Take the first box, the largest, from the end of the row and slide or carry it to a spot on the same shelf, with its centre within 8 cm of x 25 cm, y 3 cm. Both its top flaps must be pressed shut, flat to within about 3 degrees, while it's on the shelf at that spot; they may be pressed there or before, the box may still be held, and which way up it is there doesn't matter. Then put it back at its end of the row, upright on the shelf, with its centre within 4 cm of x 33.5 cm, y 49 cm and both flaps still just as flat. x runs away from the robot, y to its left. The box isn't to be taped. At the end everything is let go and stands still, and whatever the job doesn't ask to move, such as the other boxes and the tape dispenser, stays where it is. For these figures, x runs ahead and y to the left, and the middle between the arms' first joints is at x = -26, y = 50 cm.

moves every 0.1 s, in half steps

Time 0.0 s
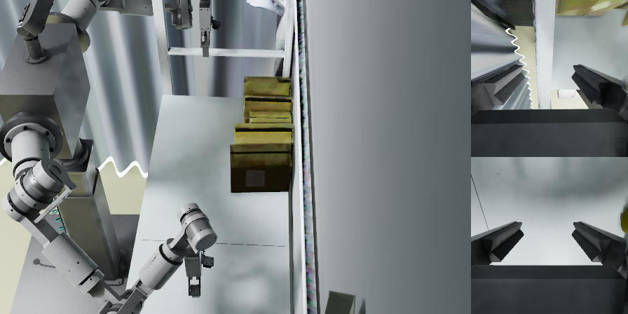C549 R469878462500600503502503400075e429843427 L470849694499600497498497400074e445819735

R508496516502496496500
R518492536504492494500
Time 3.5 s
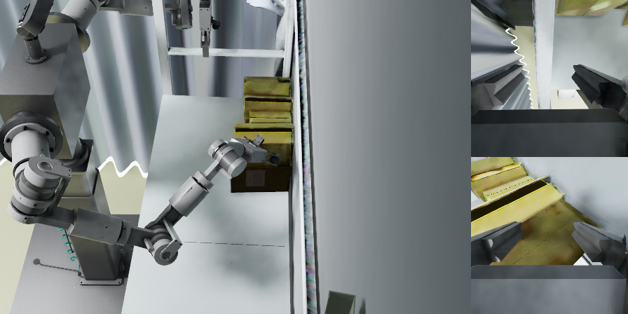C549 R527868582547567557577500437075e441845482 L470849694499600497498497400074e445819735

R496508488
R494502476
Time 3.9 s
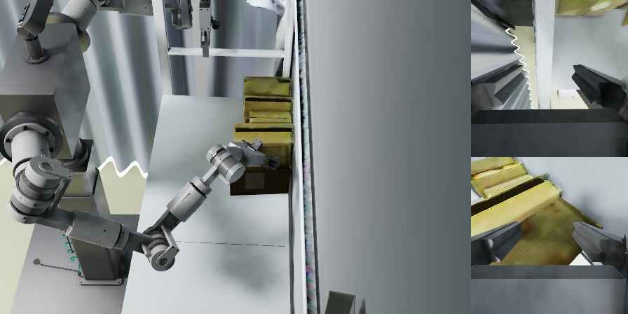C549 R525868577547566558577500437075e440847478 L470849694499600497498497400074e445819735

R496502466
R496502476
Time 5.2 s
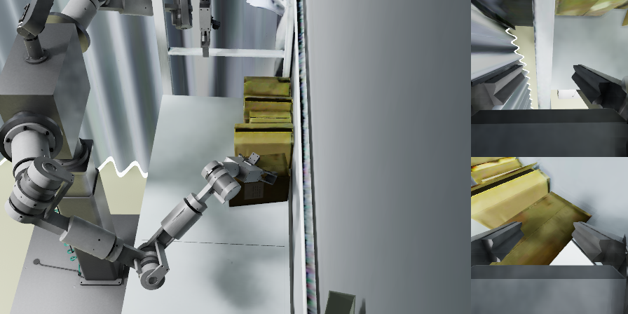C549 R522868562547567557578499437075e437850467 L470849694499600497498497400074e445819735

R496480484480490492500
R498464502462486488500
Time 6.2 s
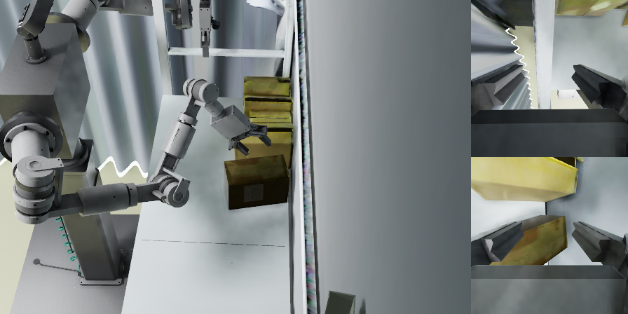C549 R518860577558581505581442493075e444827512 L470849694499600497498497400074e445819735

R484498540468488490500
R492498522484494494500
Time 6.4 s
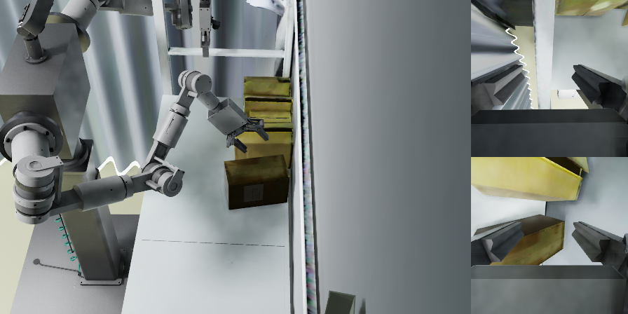C549 R516860582561579497579439506075e436827524 L470849694499600497498497400074e445819735

R496502508
hold
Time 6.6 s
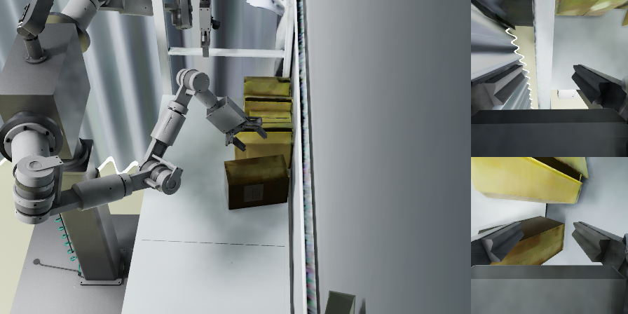C549 R515860583562579497579438506075e435827525 L470849694499600497498497400074e445819735

hold
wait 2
R496520498498498500500
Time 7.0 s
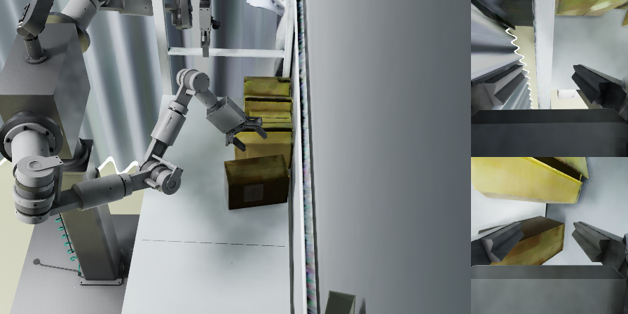C549 R516860583562578497578438506075e434827525 L470849694499600497498497400074e445819735

R492540496
R494572496494496500500
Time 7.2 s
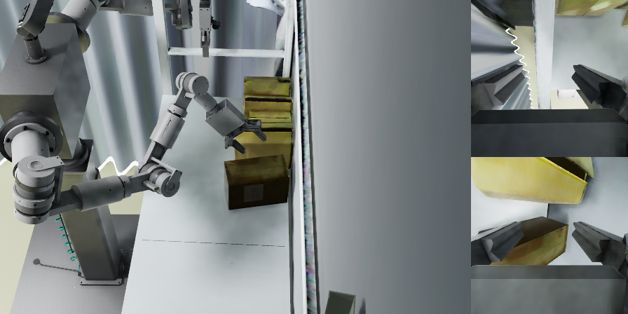C549 R515865583562578497578438508075e433830524 L470849694499600497498497400074e445819735

R498598498490496498500
R498590492494498500500
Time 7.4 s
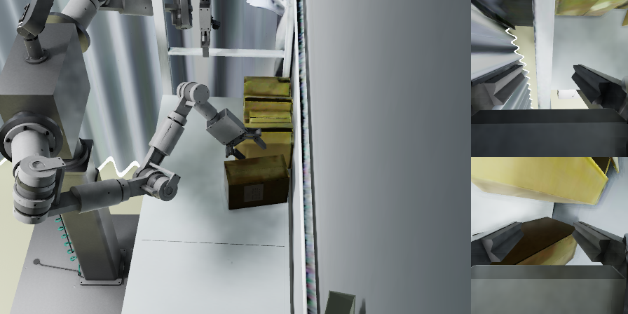C549 R515875582563578495578438511075e431834523 L470849694499600497498497400074e445819735

R502572484
R508550466500510500500
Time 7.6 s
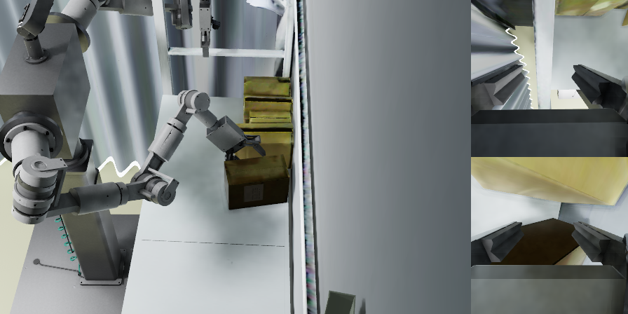C549 R515882580563578494578438510075e430837521 L470849694499600497498497400074e445819735

R514530446500524500500
R516520422498530500500
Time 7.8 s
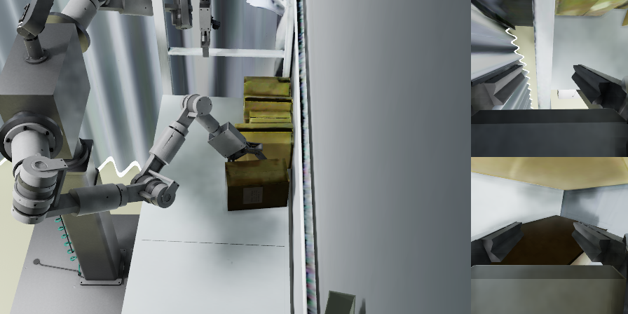C549 R517885573562578488578438502075e430838520 L470849694499600497498497400074e445819735

R515516404498534500500
R505510390500526500500
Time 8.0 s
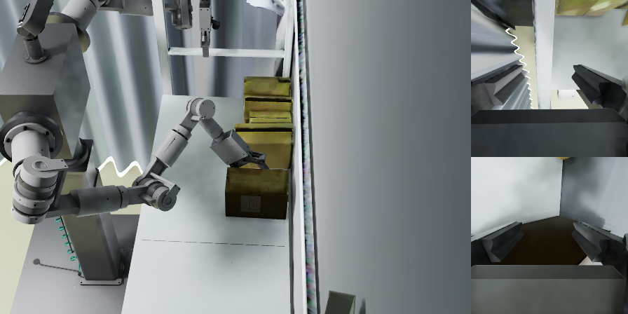C549 R518886563560577481578438493075e431839516 L470849694499600497498497400074e445819735

R493502382500514500500e516544418
R487502374500510502500e511548404
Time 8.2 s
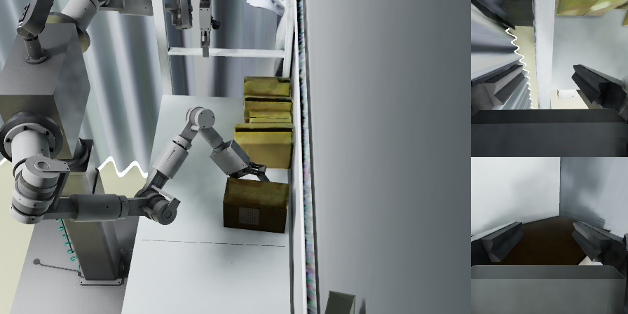C549 R518886553560577478577437489075e432843510 L470849694499600497498497400074e445819735

R485504372500506502500
R483504376
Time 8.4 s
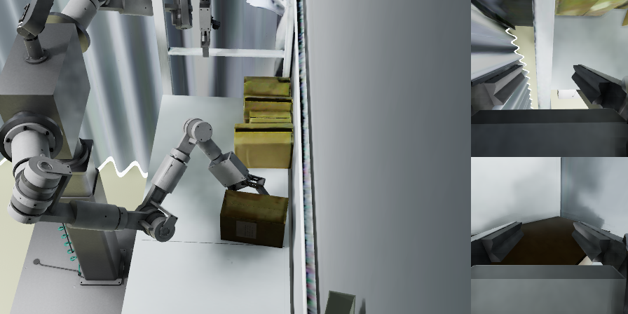C549 R516886536559578477577438488075e432849497 L470849694499600497498497400074e445819735

R481504376498504500500
R481504376
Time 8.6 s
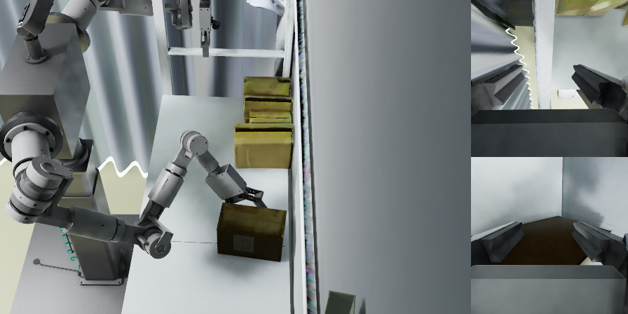C549 R514886523559577476577438487075e431853487 L470849694499600497498497400074e445819735

R479504378
R479502378e487520384
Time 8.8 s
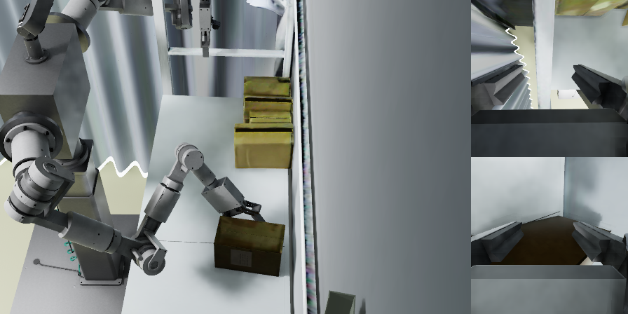C549 R512886510558577476577438487075e429856476 L470849694499600497498497400074e445819735

R477502378500498500500e483512378
R481502390500496500500
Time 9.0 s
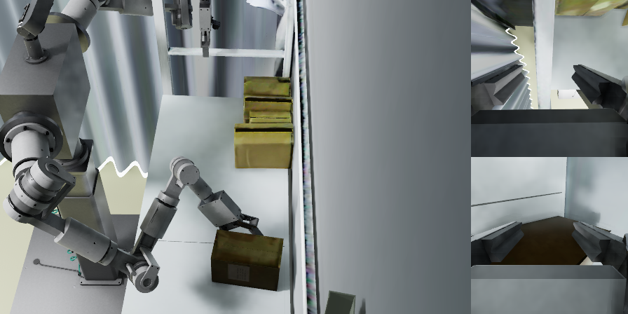C549 R510886501559577477577438487075e428857466 L470849694499600497498497400074e445819735

R483504406500494500500
R488502434
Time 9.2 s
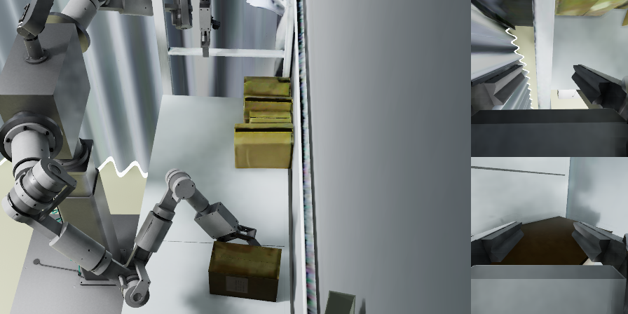C549 R508887489559578478578438489075e424858454 L470849694499600497498497400074e445819735

R492502456500498500500
R496502480
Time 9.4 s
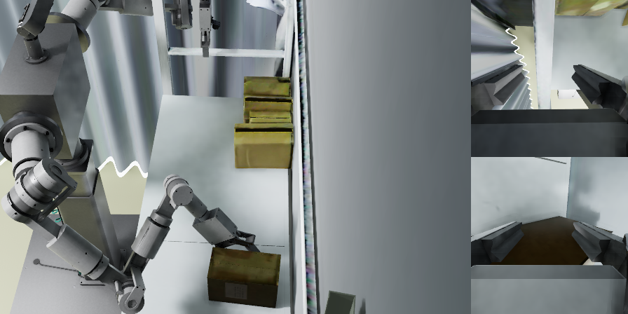C549 R507887486559578479578438490075e423858451 L470849694499600497498497400074e445819735

R498500496
hold
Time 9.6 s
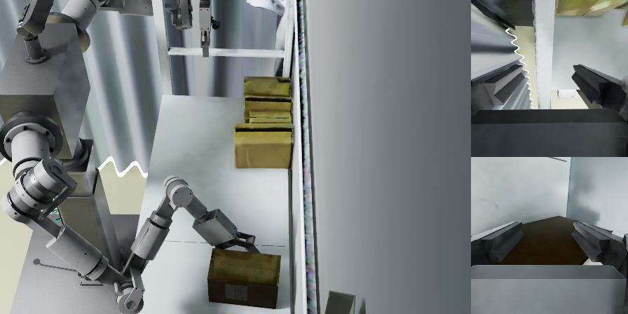C549 R507887485559578479578438490075e422858450 L470849694499600497498497400074e445819735

hold
R502486514
R504472530
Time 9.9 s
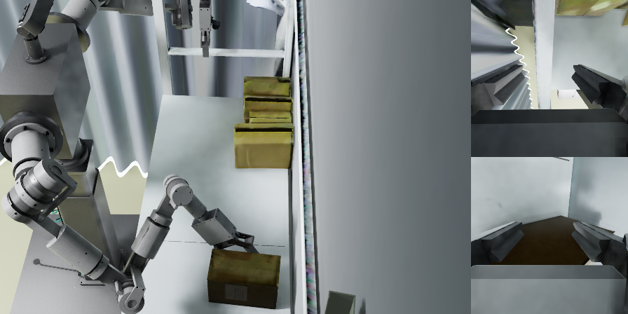C549 R506887485558578478578439490075e423858451 L470849694499600497498497400074e445819735

R502432524
R502396514
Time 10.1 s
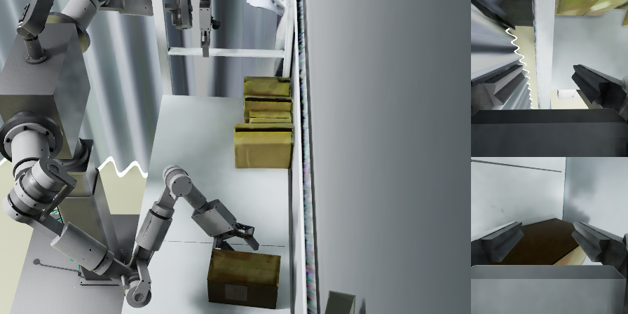C549 R506877489558578478578439490075e429855455 L470849694499600497498497400074e445819735

R502392504514492506500
R502394496530484512500
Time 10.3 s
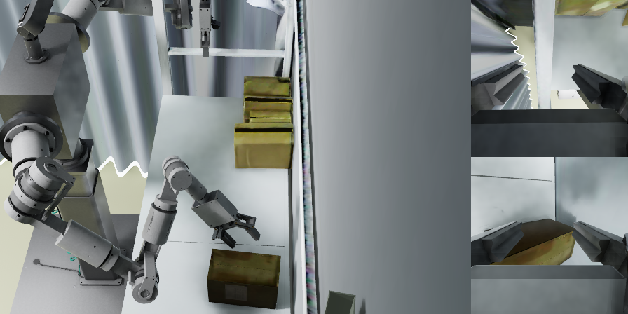C549 R507866489556582487581442489075e435850455 L470849694499600497498497400074e445819735

R494434452536482512500e510466420
R487472412538482512500e465486378
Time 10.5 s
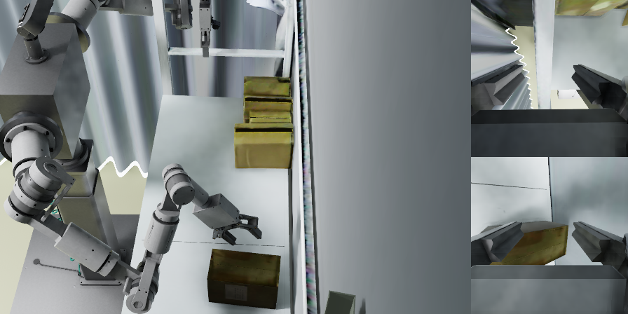C549 R506859483554584503584447487075e435846446 L470849694499600497498497400074e445819735

R479500384542480516500
R477512370546478518500
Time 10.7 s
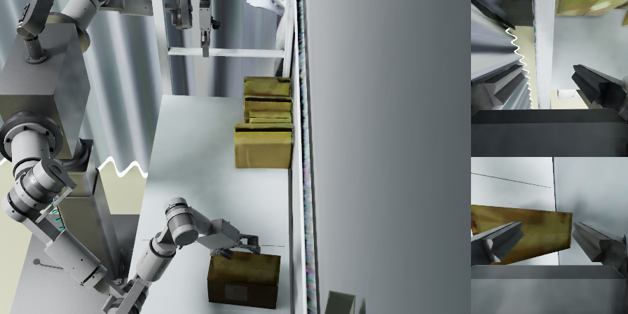C549 R504860471547586522588455487075e428846433 L470849694499600497498497400074e445819735

R479514386540482516500
R483510408532486512500
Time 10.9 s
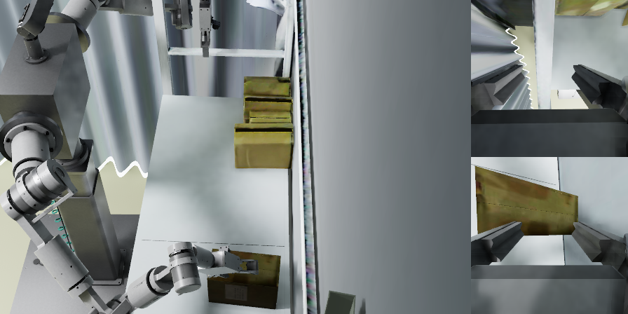C549 R502861461542585533591460487075e422846425 L470849694499600497498497400074e445819735

R488506436522490510500
R492502458514494506500
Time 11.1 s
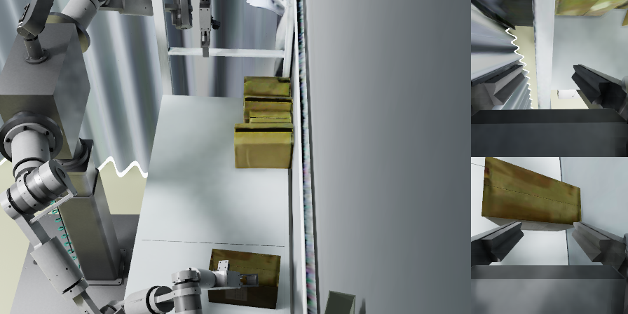C549 R501862453537583542593465488075e419844420 L470849694499600497498497400074e445819735

R496502482506496502500e490492480
hold
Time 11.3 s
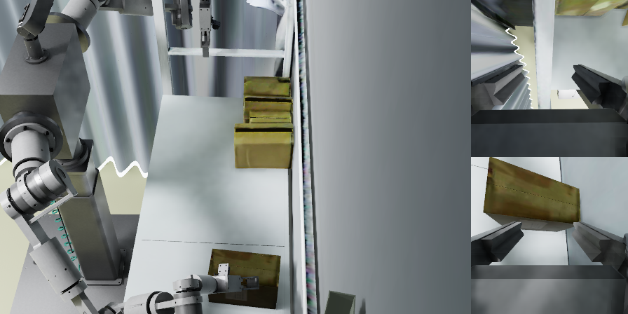C549 R501862452535582546593466489075e418843418 L470849694499600497498497400074e445819735

hold
hold
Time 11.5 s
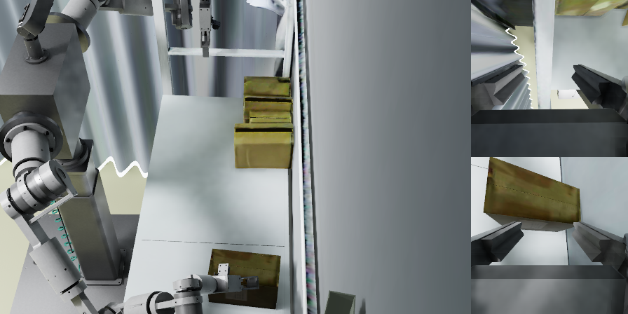C549 R501862452535582546593466489075e418843418 L470849694499600497498497400074e445819735

hold
R504520500
R508540498
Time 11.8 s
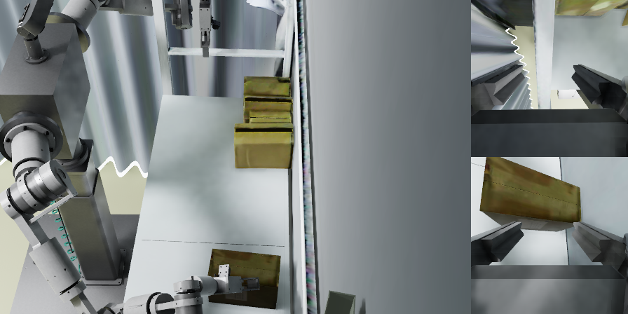C549 R502864452536582546593465489075e417844418 L470849694499600497498497400074e445819735

R504572498
R500598500500502500500
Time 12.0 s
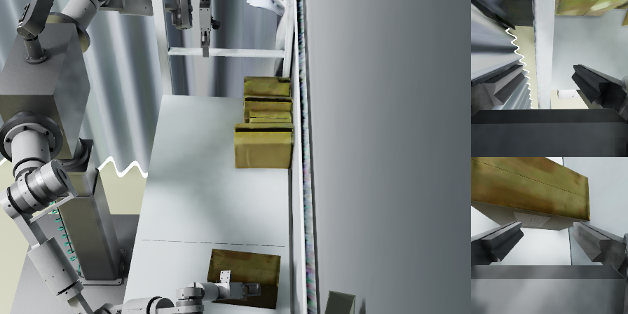C549 R502873451536581546593465489075e413847419 L470849694499600497498497400074e445819735

R500596508
R500586516
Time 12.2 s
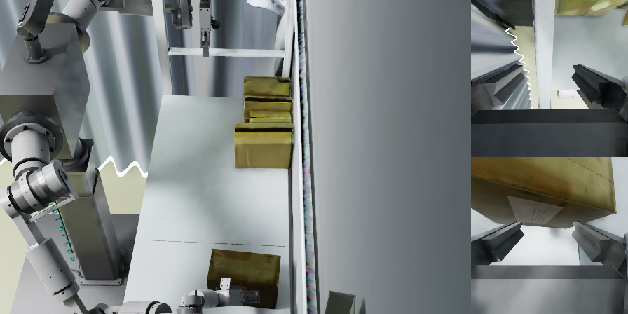C549 R502883452536581545593465488075e409851422 L470849694499600497498497400074e445819735

R502552538
R506522560
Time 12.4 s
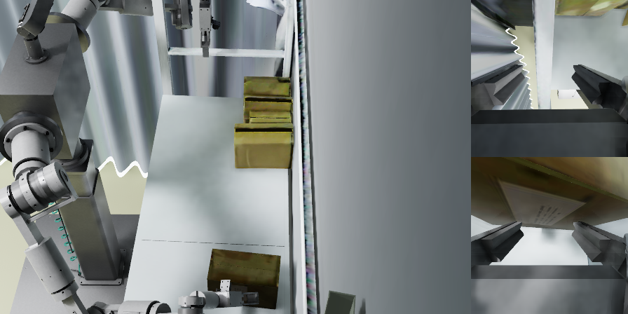C549 R502888457535582545593467488075e407854425 L470849694499600497498497400074e445819735

R511508590
R513502610
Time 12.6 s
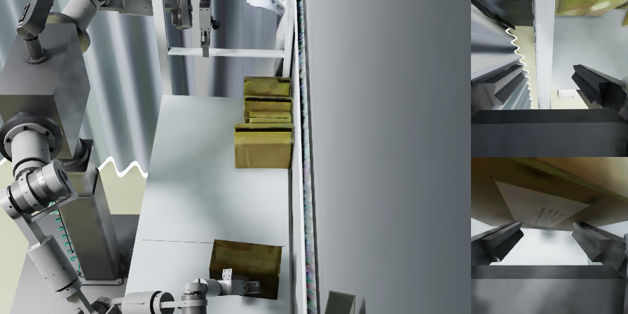C549 R503889467535582545593467488075e409856430 L470849694499600497498497400074e445819735

R515502620
R517500620
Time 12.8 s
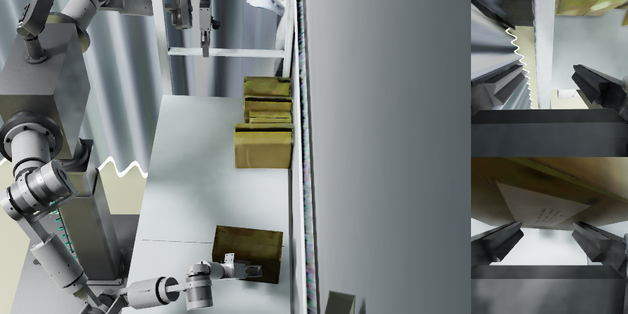C549 R505889480535582545593467488075e412858437 L470849694499600497498497400074e445819735

R517498620500498500500e530508556
R515498622e530504556
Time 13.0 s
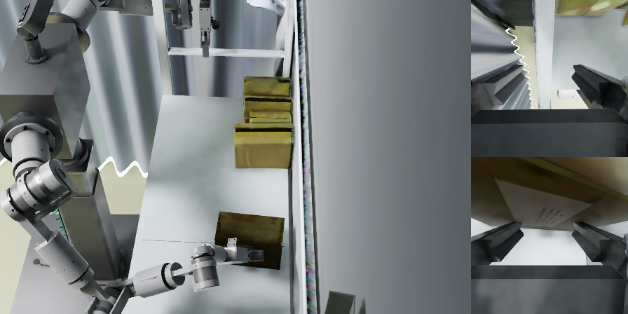C549 R507889493535582545594467488075e415859443 L470849694499600497498497400074e445819735

R515498620500496500500
R515498622
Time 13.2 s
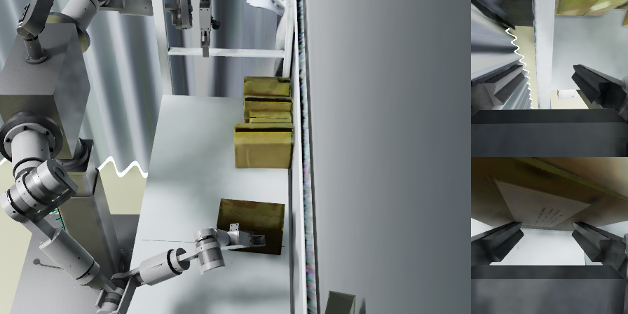C549 R508889506534582545594467489075e419860451 L470849694499600497498497400074e445819735

R515498620500496498500
R515500620
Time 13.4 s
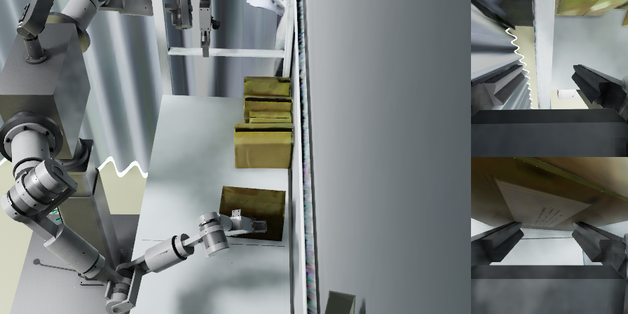C549 R509889515534582546594466490075e421860457 L470849694499600497498497400074e445819735

R513498622500496500500
R513498622500494500500
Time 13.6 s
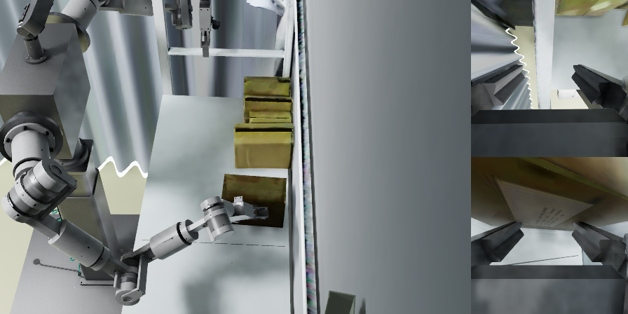C549 R511889532533582546594467492075e424859467 L470849694499600497498497400074e445819735

R513498618502494500500
R513498616500494500500
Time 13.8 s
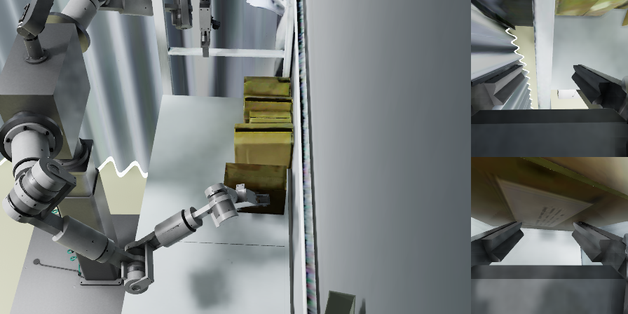C549 R512889541533582547594467493075e426858473 L470849694499600497498497400074e445819735

R511498596500492500500e526478548
R508496576500492500500e524480532
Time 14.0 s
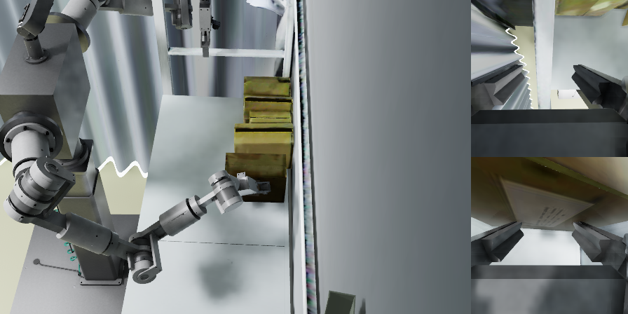C549 R514889554531582548594467497075e430855480 L470849694499600497498497400074e445819735

R506498552
R502498538500496498500
